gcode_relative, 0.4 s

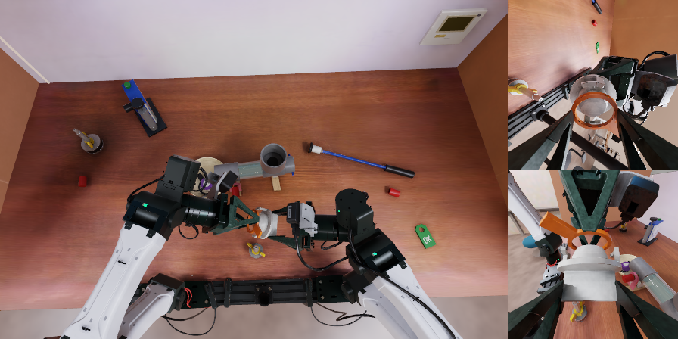R 149 -28 231, 13 95 -28, 99 -14 -3, 54. L 156 31 262, -13 -87 -48, 4 -48 87, 53. Camera 37 15 903, 35 0 -94, -4 -100 -1

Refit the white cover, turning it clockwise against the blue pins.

T1 G91 G1 X-0.1 Y0.0 Z-0.2 A0.0 B0.0 C0.0 S42.6
T2 G91 G1 X-1.1 Y-3.8 Z-2.5 A0.0 B0.0 C0.0 S47.3
